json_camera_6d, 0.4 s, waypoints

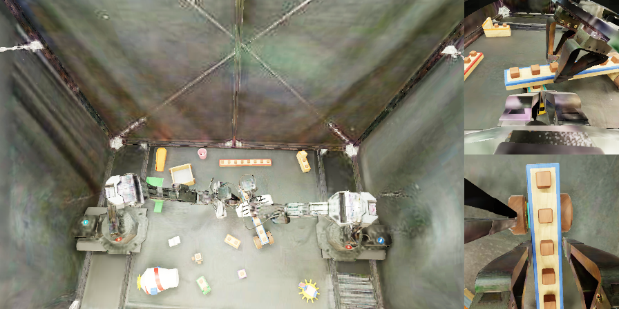R 78 218 1202, -12 6 99, 94 -33 13, 31. L 27 205 1215, 87 13 48, 10 89 -44, 0. Camera 1244, 2 -44 -90
{"right": {"position": [0.078, 0.218, 1.202], "rotation": [-0.332, -0.943, 0.018, 0.936, -0.327, 0.133], "gripper": 0.031}, "left": {"position": [0.027, 0.205, 1.215], "rotation": [0.484, -0.432, -0.761, 0.104, 0.892, -0.440], "gripper": 0.000}}

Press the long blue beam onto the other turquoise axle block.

{"right": {"position": [0.074, 0.221, 1.203], "rotation": [-0.339, -0.940, 0.021, 0.931, -0.333, 0.148], "gripper": 0.000}, "left": {"position": [0.026, 0.206, 1.217], "rotation": [0.488, -0.432, -0.758, 0.101, 0.891, -0.442], "gripper": 0.000}}
